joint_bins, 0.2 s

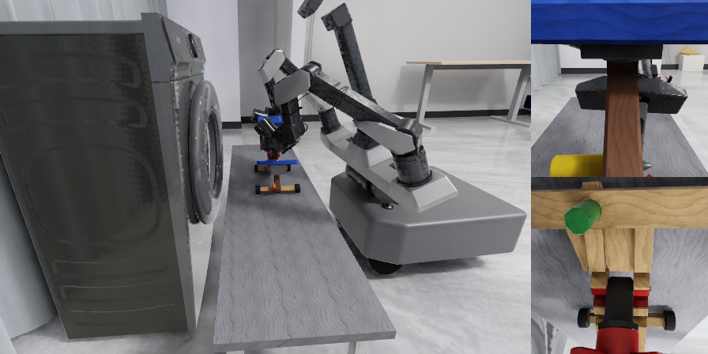R joints 8 116 -24 -43 50 108, 260 -162 414, 9 82 -57, -100 8 -4, 0. L joints -44 133 -58 -53 -40 39, 270 -99 446, -6 -95 -31, -100 6 0, 19. Camera 451 1023 770, -12 -92 -37, -99 13 -1

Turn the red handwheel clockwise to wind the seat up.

136 129 134 114 122 136 0 128 128 128 127 129 128 0
